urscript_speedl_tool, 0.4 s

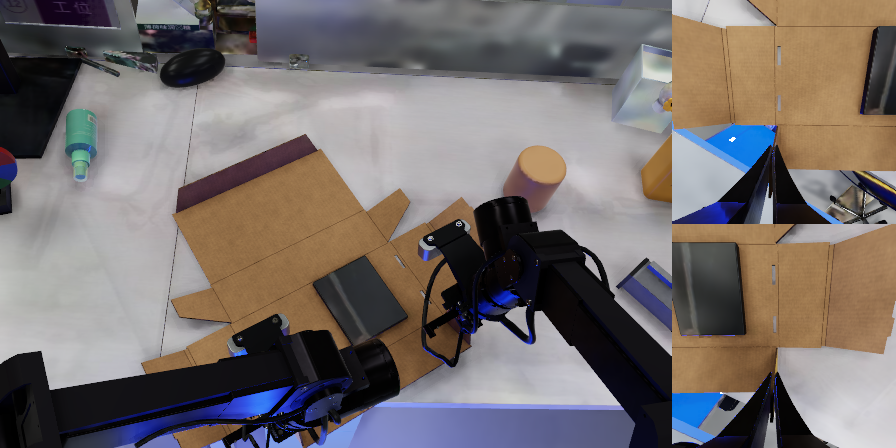R 227 792 340, -12 97 19, 85 0 52, 2. L -4 793 206, -13 97 21, 85 0 52, 2. Camera 857, 6 86 51, 100 -7 0

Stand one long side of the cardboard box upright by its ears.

speedl(in_tool([-0.067, -0.030, -0.016, -0.11, 0.00, 0.48]), a=5) # right
rq_move(255) # right
speedl(in_tool([0.052, -0.017, 0.012, -0.11, 0.01, 0.47]), a=5) # left
rq_move(255) # left
